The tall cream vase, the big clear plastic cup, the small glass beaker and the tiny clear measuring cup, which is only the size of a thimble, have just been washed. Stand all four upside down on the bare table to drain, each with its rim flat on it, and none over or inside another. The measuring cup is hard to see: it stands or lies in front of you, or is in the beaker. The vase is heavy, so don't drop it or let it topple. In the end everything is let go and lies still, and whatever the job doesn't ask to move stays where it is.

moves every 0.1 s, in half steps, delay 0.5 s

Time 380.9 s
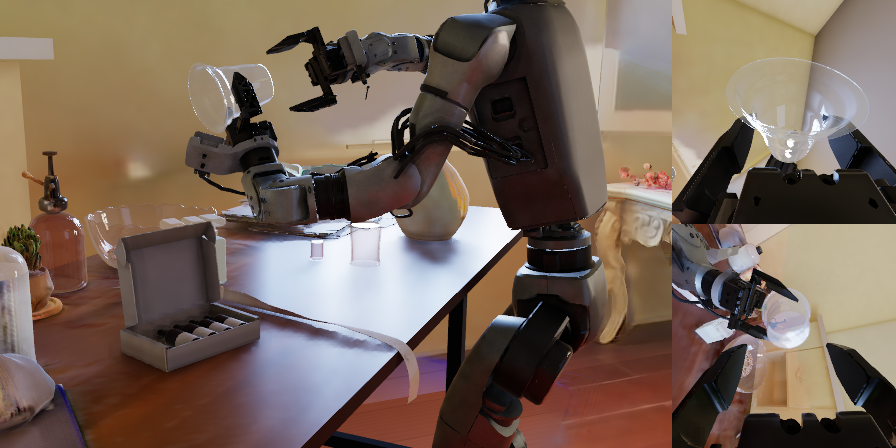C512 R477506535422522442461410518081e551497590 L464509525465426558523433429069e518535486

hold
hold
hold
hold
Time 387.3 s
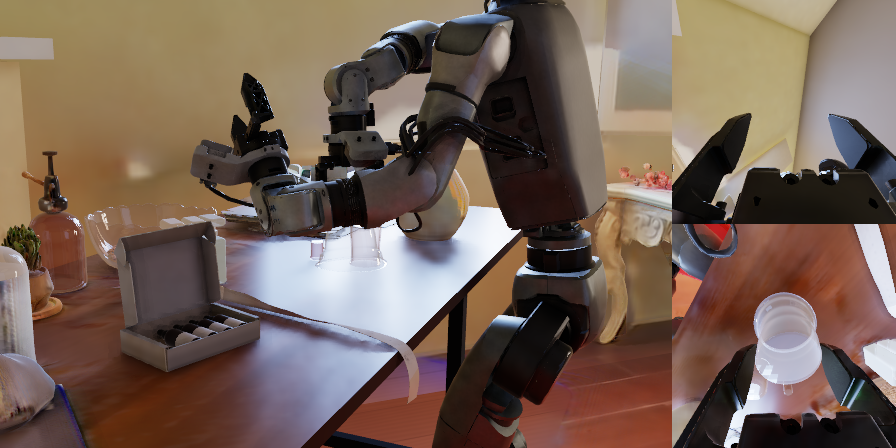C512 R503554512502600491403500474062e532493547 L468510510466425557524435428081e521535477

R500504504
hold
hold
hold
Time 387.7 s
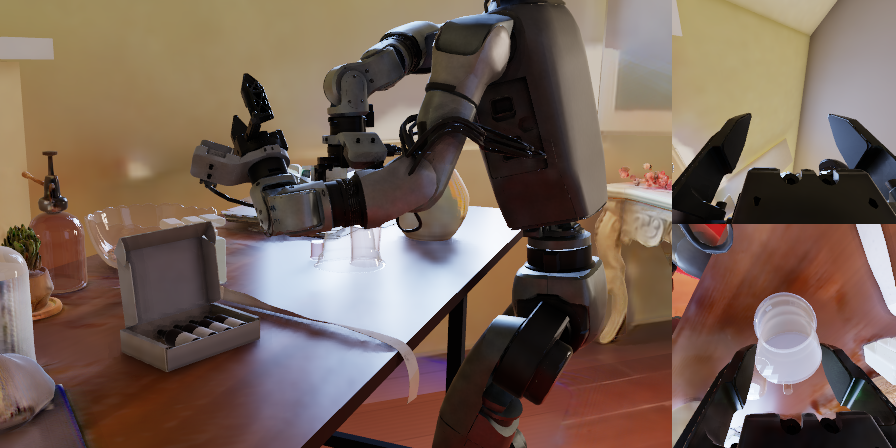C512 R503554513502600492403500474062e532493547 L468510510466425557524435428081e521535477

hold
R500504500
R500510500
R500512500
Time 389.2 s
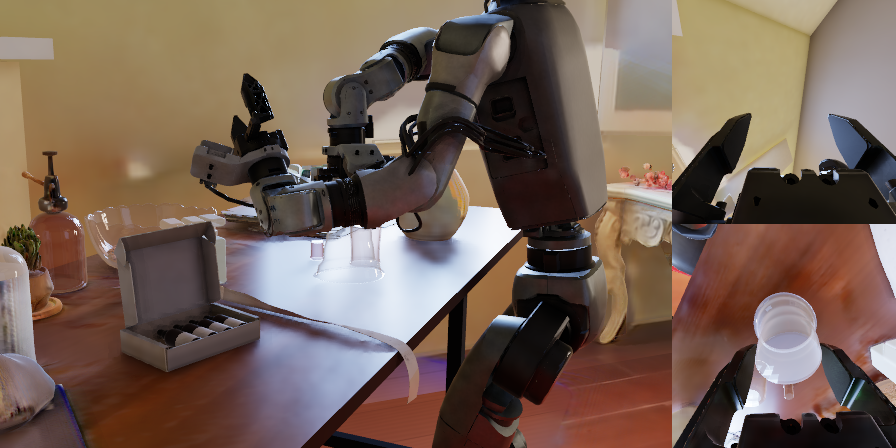C512 R503558513502600492403500475062e532496547 L468510511466425557524435428081e521535477

R501510498
R500500500
R500500500
hold
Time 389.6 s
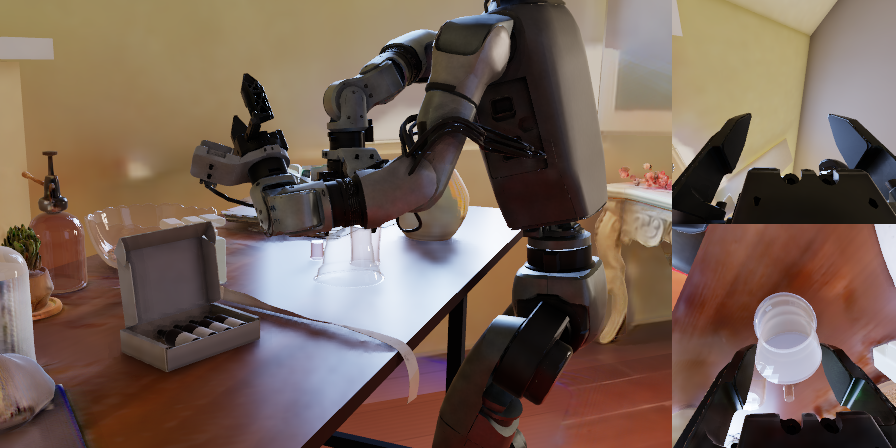C512 R503559513502600492403500475062e532496547 L468510511466425557524435428081e521535477

hold
hold
R501500498500500500522
R501500498500500500522
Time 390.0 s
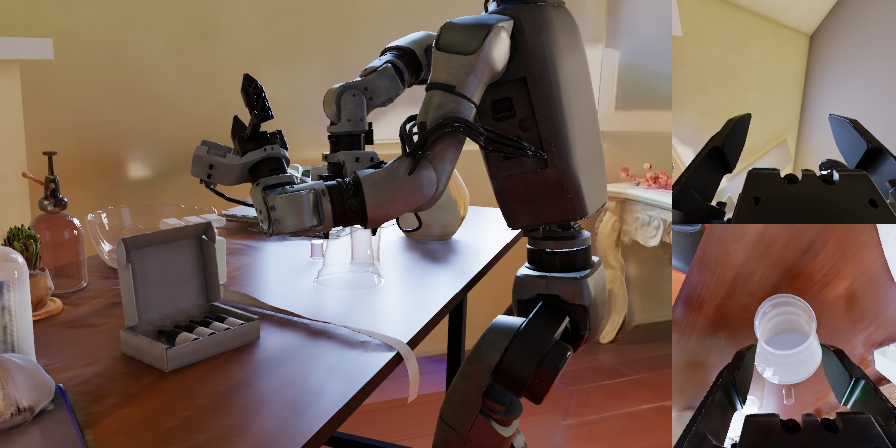C512 R503560513502600492403500475062e532497547 L468510511466425557524435428081e521535477

R501500498500500500516
hold
hold
hold
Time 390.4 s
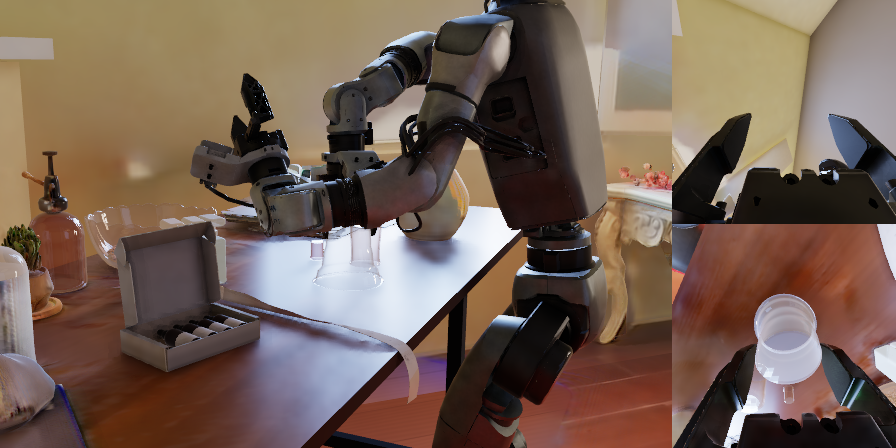C512 R503560513502600492403500475066e532497547 L468510511466425557524435428081e521535477

hold
R499488502
R499478502
R501458503
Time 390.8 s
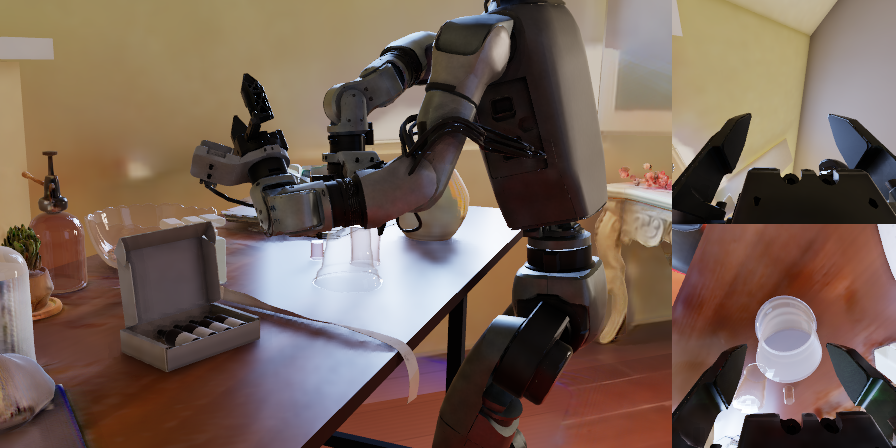C512 R503560513502600492403500475081e532497547 L468510511466425557524435428081e521535477

R504444502
R504430500
R507426499
R508438497
R507450499
R506472496
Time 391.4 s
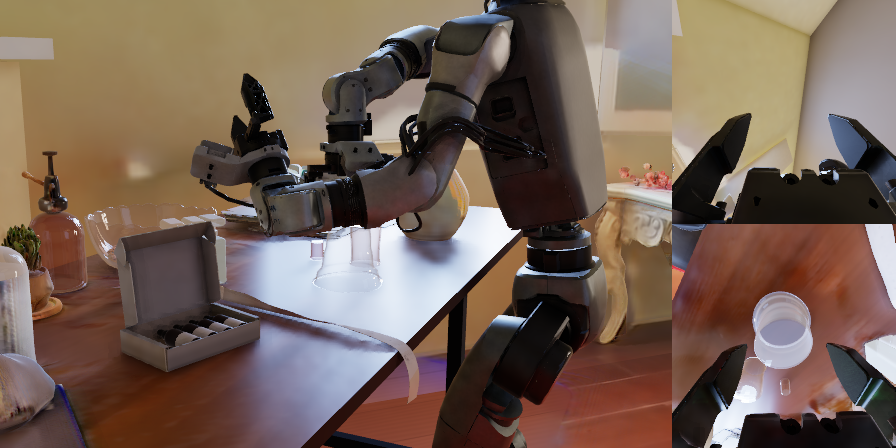C512 R501555514499600493403497475081e532494548 L468510511466425557524435428081e521535477

R503486497
R503494499
R503496499
R503496499
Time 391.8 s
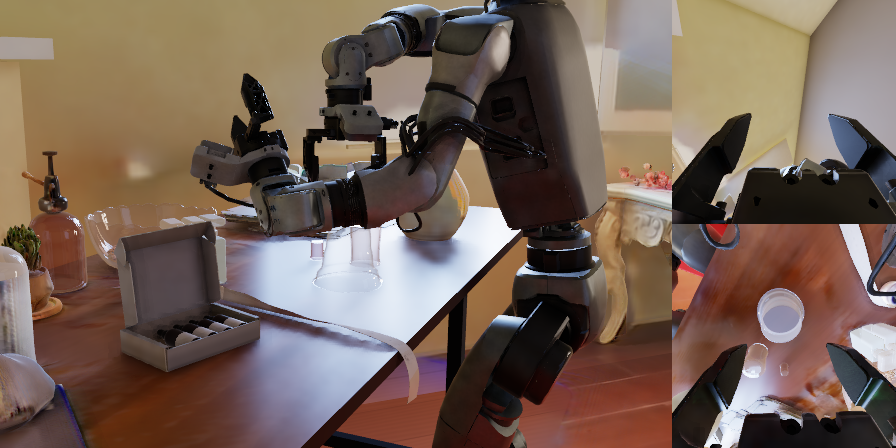C512 R501543514500600493403498474081e531486549 L468510511466425557524435428081e521535477

R501496498
hold
hold
hold
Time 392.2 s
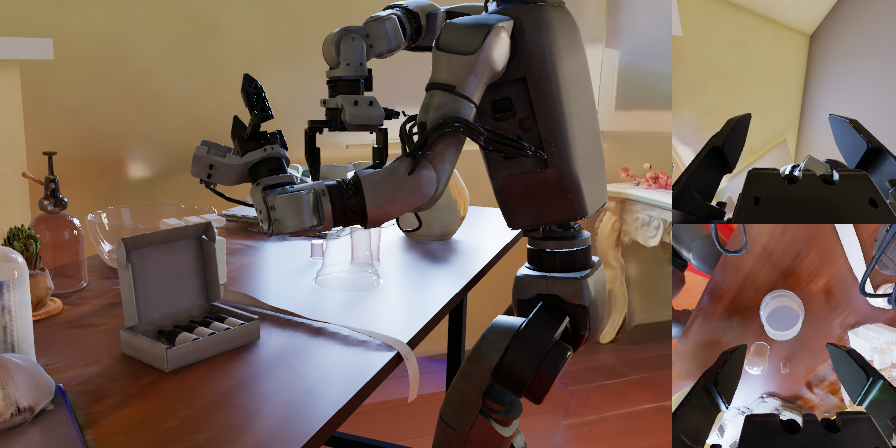C512 R502542514500600493403498475081e531485550 L468510511466425557524435428081e521535477

hold
R499486519499498502500
R499474539497498503500
R504450569492492508500
R510438584489486511500
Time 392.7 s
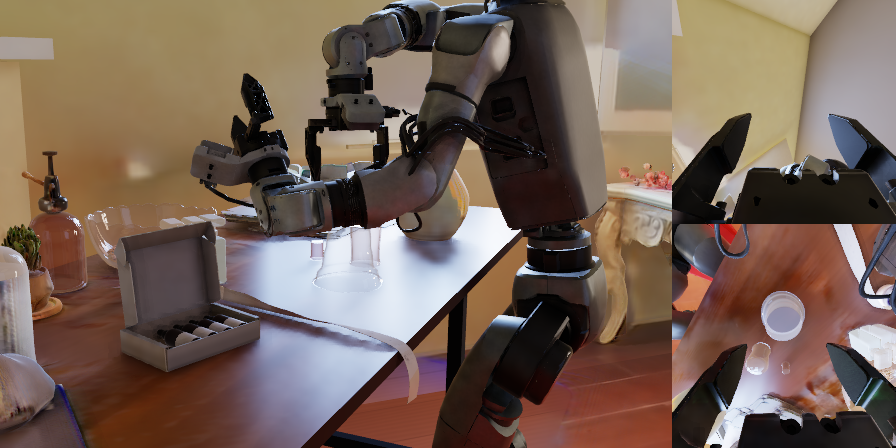C512 R502541514501600492403499475081e531484552 L468510510466425557524435428081e521535477

R516430591482478516500
R526430582477472519500
R534432570467466527500
R540432560460462533500
R546442541456460538500
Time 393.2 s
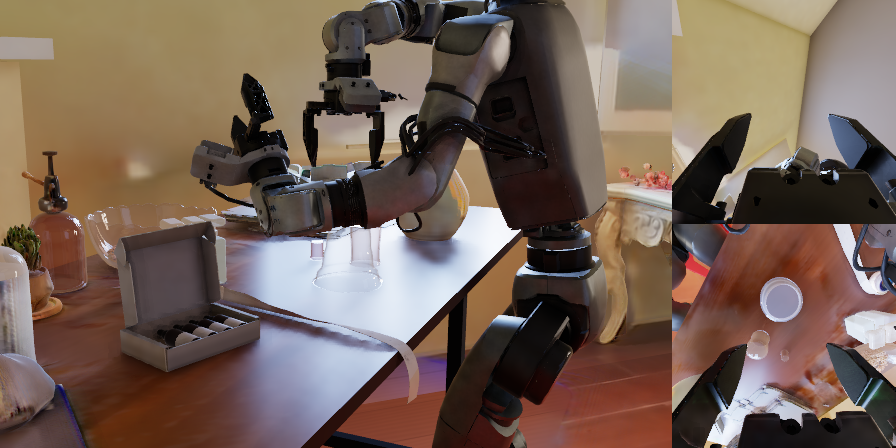C512 R500535524497599490403494475081e533481561 L468510510466425557524435428081e521535477

R546444526454462544500
R548454509452464547500
R549458501452468547500
R553466492453470550500
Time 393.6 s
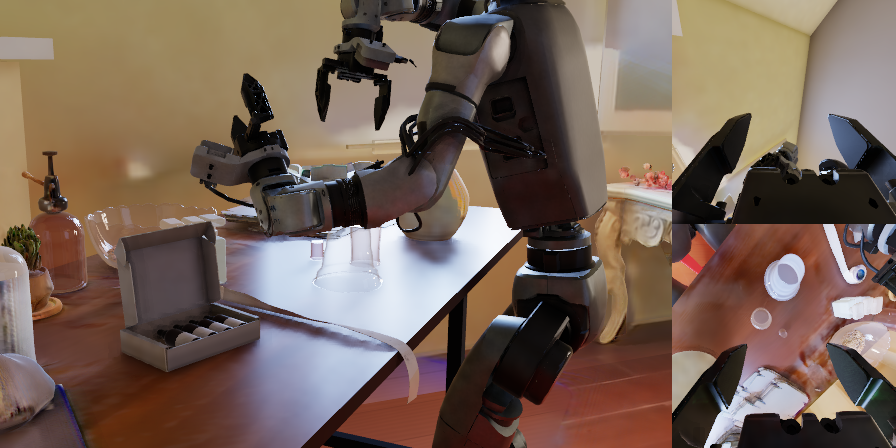C512 R505522543486594470409476467081e548478585 L468510510466425557524435428081e521535477

R556470491454474552500
R557480489459480552500
R558484485461482551500
R554488484468486545500
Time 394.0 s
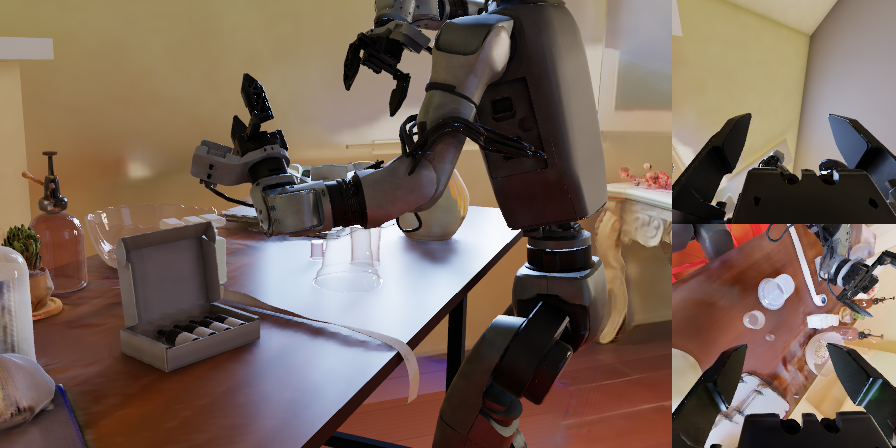C512 R511515549473579446422449464081e566483597 L468510510466425557524435428081e521535477

R552492485472490540500e551512491
R547496487476494536500e546510489
R541498489481496535500
R538498492485498535500
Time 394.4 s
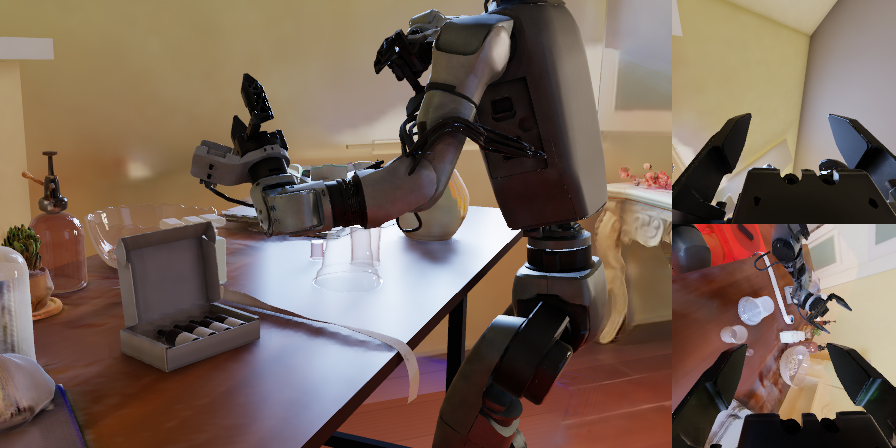C512 R520512549460553425443421475081e582487599 L468510510466425557524435428081e521535477

R540502493485500531500
R541506495488502530500
R540508497489504532500
R545510497489508537500
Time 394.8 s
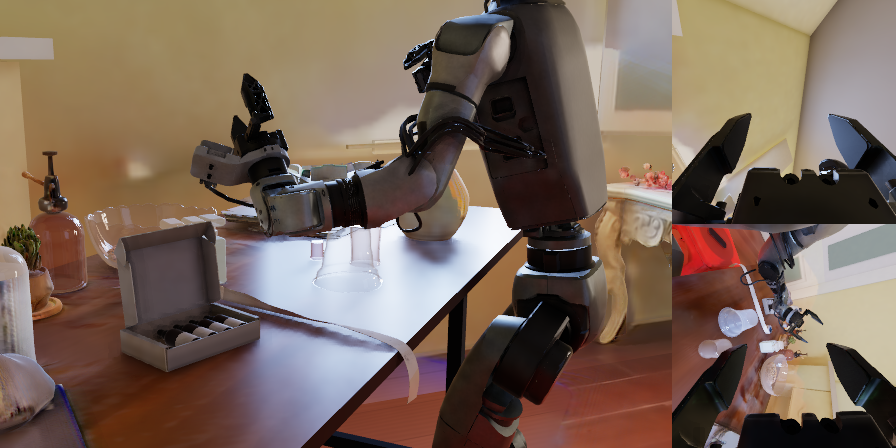C512 R528511548452529417463408489081e592488597 L468510510466425557524435428081e521535477

R548512498490512539500
R553514503495514543500
R552514506498516547500
R553520513504520547500
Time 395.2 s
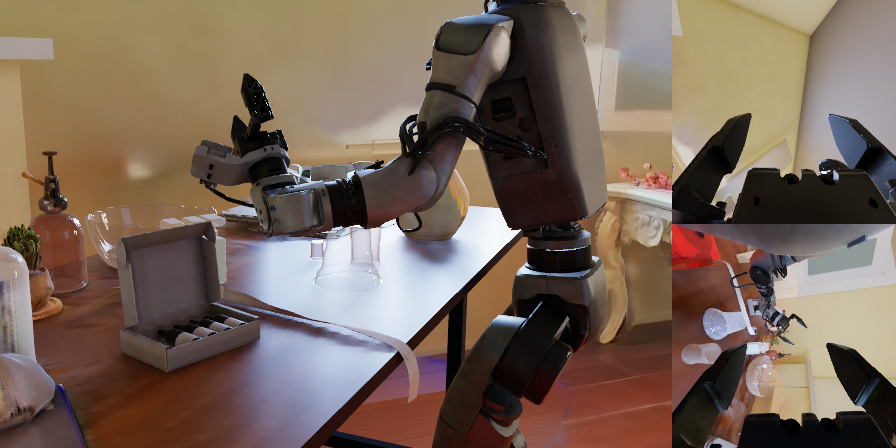C512 R535512548447513417479402498081e598486594 L468510510466425557524435428081e521535477

R556526517508526544500
R559534531519532543500
R558536537527534544500
R554538546536536543500e560540454
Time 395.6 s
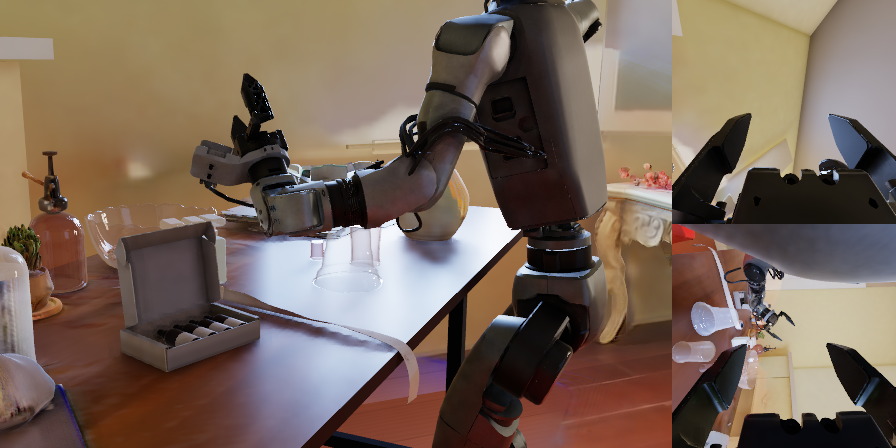C512 R543515550438498422500400503081e602482592 L468510510466425557524435428081e521535477

R551538549541536541500e558546448
R542536556550534536500
R536534558556532532500
R527532561557532530500
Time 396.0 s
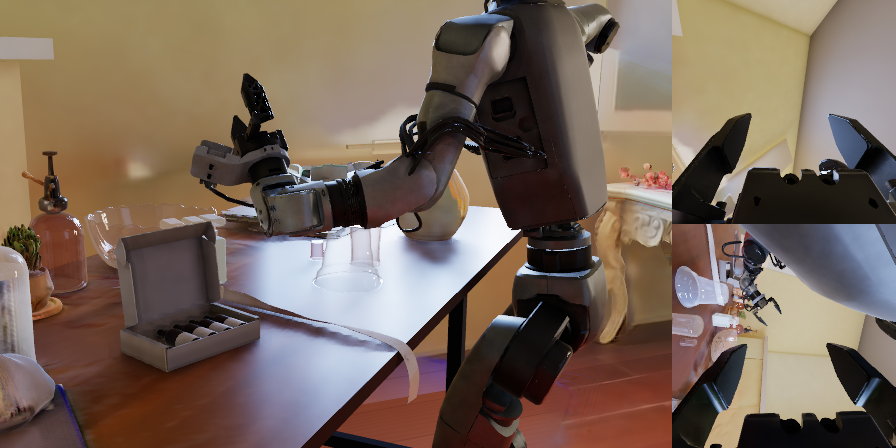C512 R553519556426484434530405489081e610488587 L468510510466425557524435428081e521535477

R521530563558530528500
R512528564560526523500
R508528564562524517500
R496524561564518512500
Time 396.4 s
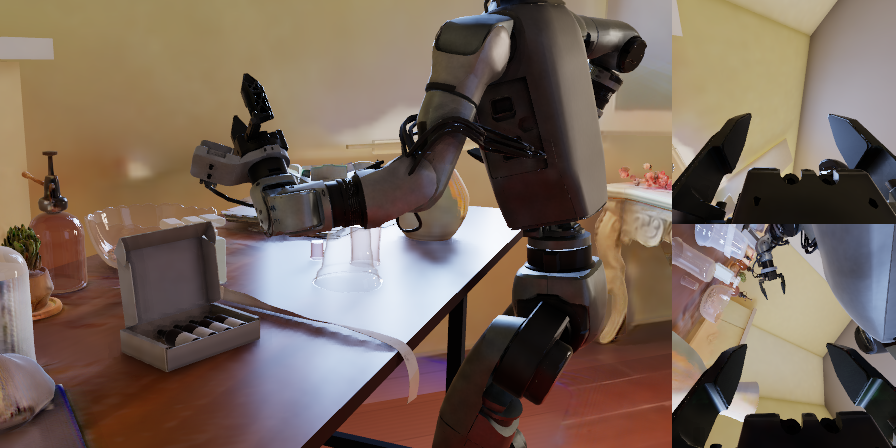C512 R560525567417481447546424455081e617496580 L468510510466425557524435428081e521535477

R487522562567516506500
R477518555562514502500
R469516548555512503500
R466510529535506499500
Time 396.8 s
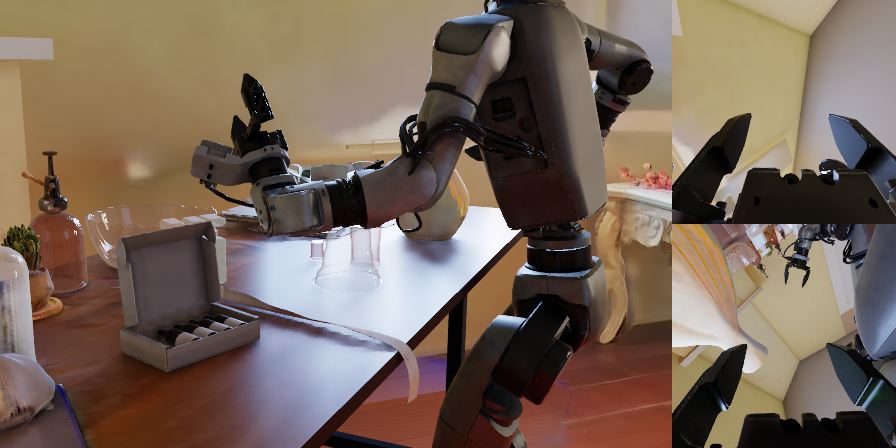C512 R561528577412483455547450427081e619503577 L468510510466425557524435428081e521535477

R465508516519504497500e478494528
R481508503506502496500e487488521
R496510494
R506508496
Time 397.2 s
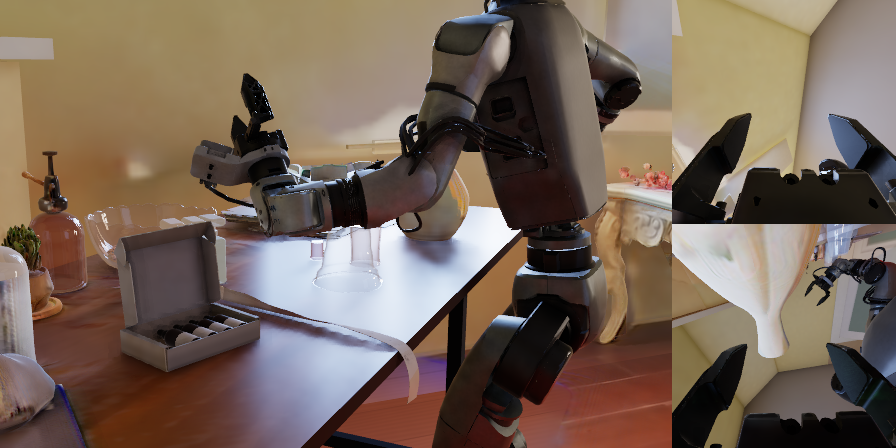C512 R556532588409495460541489409081e615508579 L468510510466425557524435428081e521535477

R509508495
R509506495
R509506495
R507504494
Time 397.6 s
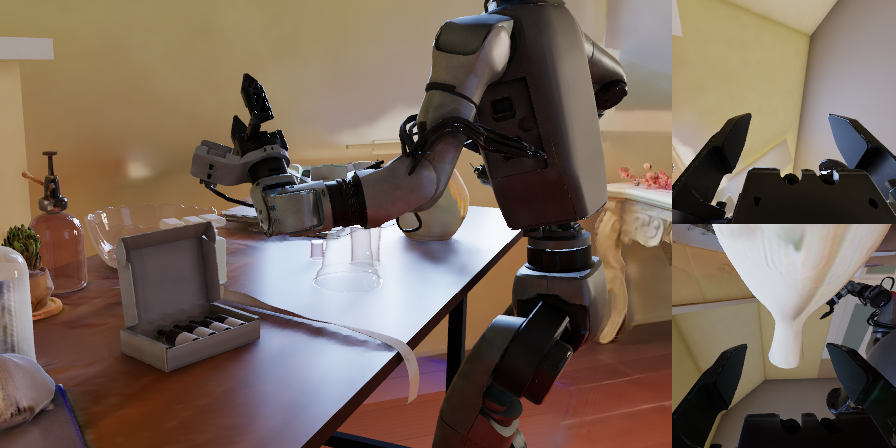C512 R551532590408499460540499408081e612508582 L468510510466425557524435428081e521535477

R504502495
hold
hold
hold
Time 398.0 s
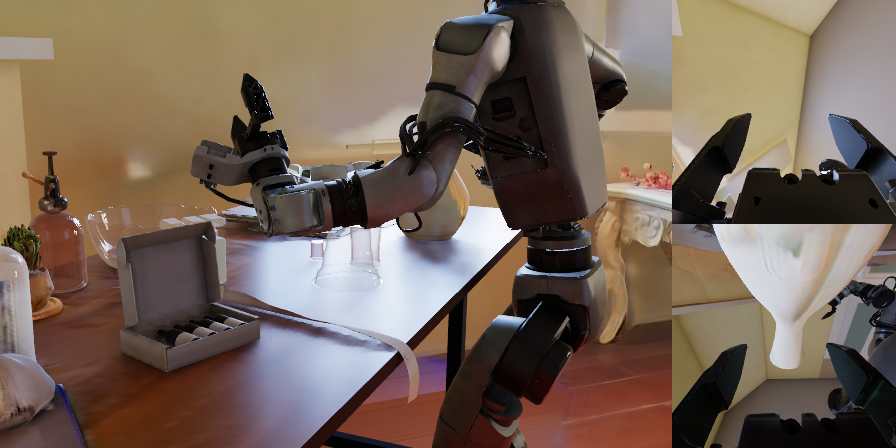C512 R551533590408499461539498408081e612508582 L468510510466425557524435428081e521535477

R492500494
R483500489
R467500480
R462502476
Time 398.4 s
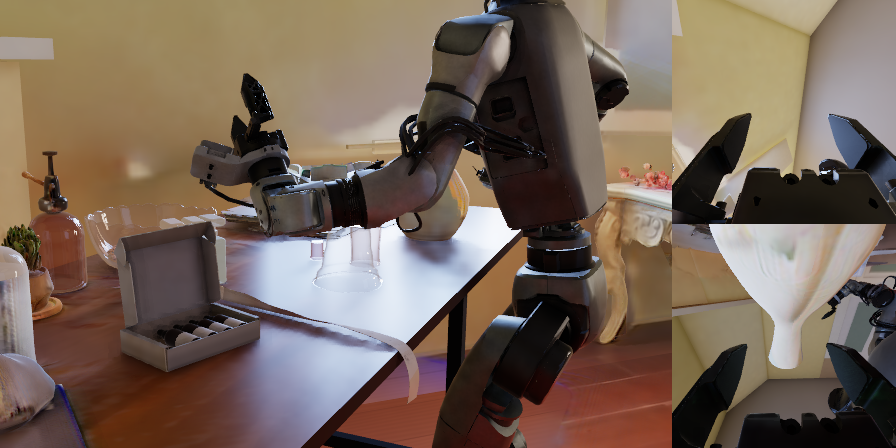C512 R552533590408499461539498408081e612508582 L468510510466425557524435428081e521535477

R464504476e482488523
R471504481e479488524
R478504484
R481504488
R483502489
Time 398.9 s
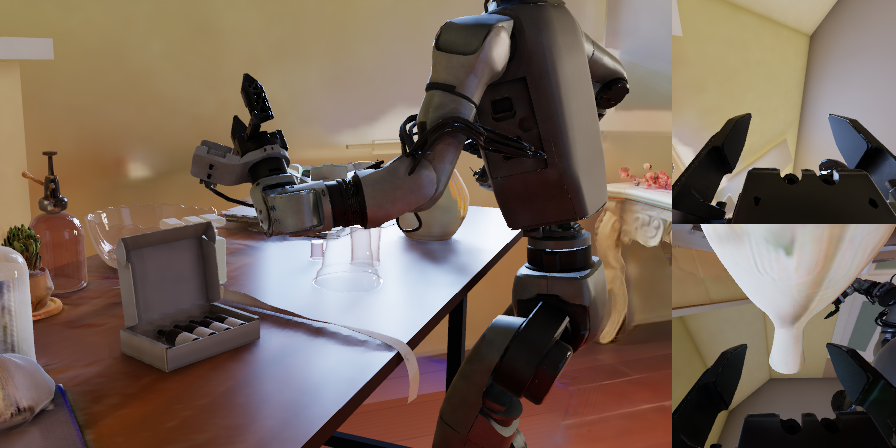C512 R548533589407498463537496407081e612508583 L468510510466425557524435428081e521535477

R484502487
R489502491e485490515
R489502491e482490516
R490502492
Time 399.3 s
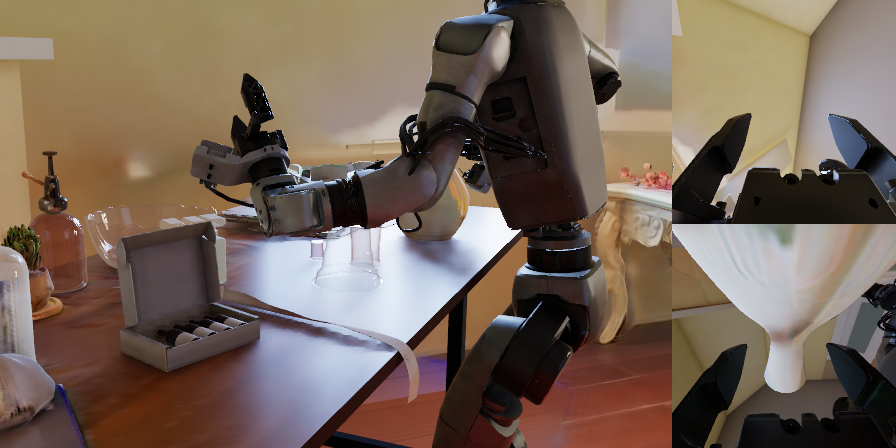C512 R543533586407499462538496407081e609506586 L468510510466425557524435428081e521535477

R491504496
R493500497501498498460
R495500496503496499460
R497500497503498499460
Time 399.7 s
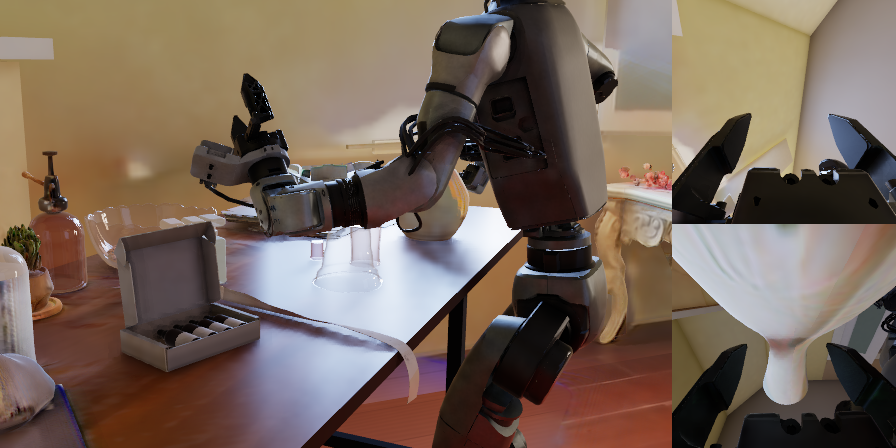C512 R541533584408500460540498408081e607506587 L468510510466425557524435428081e521535477

R499500497502498501460
R499500497502498501460
R499500497502498501460
hold
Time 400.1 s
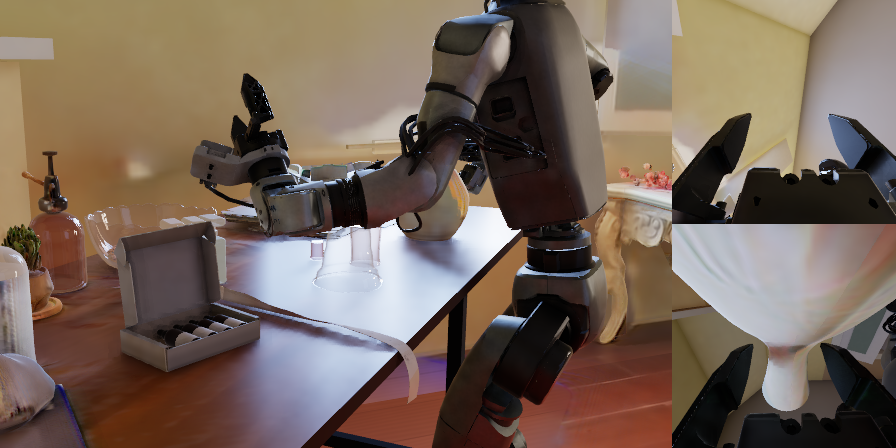C512 R540533584408499462538496408063e606505588 L468510510466425557524435428081e521535477

hold
hold
hold
hold
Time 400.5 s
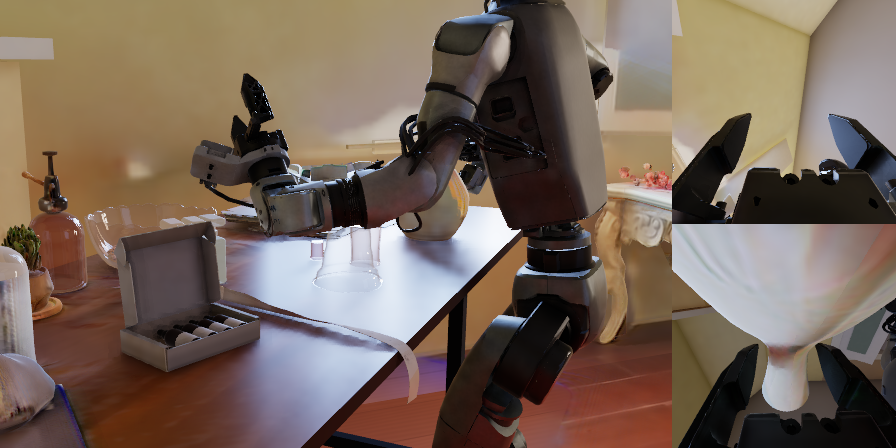C512 R540533584408500461539497408058e606505588 L468510510466425557524435428081e521535477

R499488502
R499476502
R499468502492500499490
R498458499484500502490
R496456505474504500490
R495458507468506498490e493460512
